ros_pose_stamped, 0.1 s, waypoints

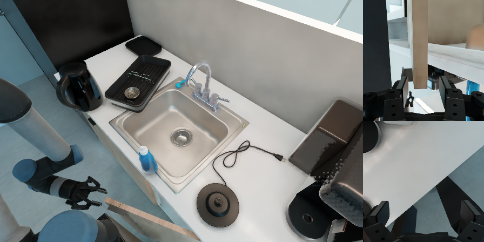R 327 -253 304, -1 -1 -100, -66 -75 1, 85. L 82 400 -52, 53 -85 0, 85 53 -1, 38. Camera 150 -7 746, 43 45 -79, 71 -70 -1
right_pose: {position: {x: 0.3274, y: -0.2533, z: 0.3039}, orientation: {x: 0.935, y: -0.354, z: -0.001, w: 0.007}}
right_gripper: {position: 0.0850}
left_pose: {position: {x: 0.0822, y: 0.3997, z: -0.0522}, orientation: {x: 0.341, y: 0.620, z: -0.344, w: 0.617}}
left_gripper: {position: 0.0376}

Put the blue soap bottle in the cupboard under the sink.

left_pose: {position: {x: 0.0812, y: 0.4210, z: -0.0278}, orientation: {x: 0.341, y: 0.621, z: -0.340, w: 0.619}}
left_gripper: {position: 0.0374}
